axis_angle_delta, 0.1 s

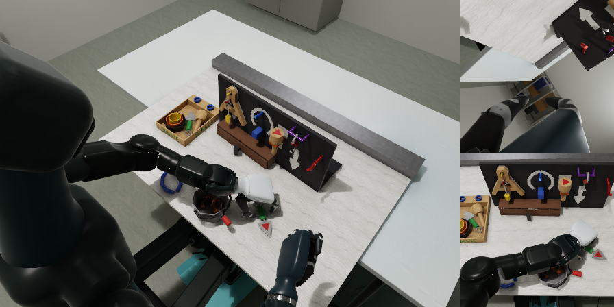R 380 -352 255, 89 -8 -46, 34 78 52, 22, tips -6 71 200, 0 111 197, -12 80 139, -35 88 135, -57 99 133. L 471 -159 27, -12 -21 -97, 83 -56 2, 46, tips -17 72 180, -7 171 173, 5 111 123, 28 117 119, 51 127 115. Camera 28 -422 942, 47 43 -77, 67 -74 0

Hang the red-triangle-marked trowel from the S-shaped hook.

right position: 0.1 0.0 0.3; rotation: 0.40 -0.87 -0.28 0.3; gripper: 2.5; ring: 0.0 0.0 0.0
left position: -0.4 -0.1 -0.7; rotation: -0.43 0.85 0.31 1.5; gripper: 4.4; thumb: 0.0 0.0 0.0; index: 0.0 0.1 0.0
